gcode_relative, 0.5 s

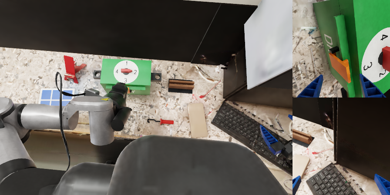R 242 -414 268, 74 32 -59, 41 -91 2, 102. L 337 130 161, 53 -5 -84, 84 -9 54, 51. Camera 125 17 914, 26 2 -97, 8 -100 0

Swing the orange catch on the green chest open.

T2 G91 G1 X1.0 Y-0.9 Z-23.5 A0.0 B0.0 C0.0 S50.6
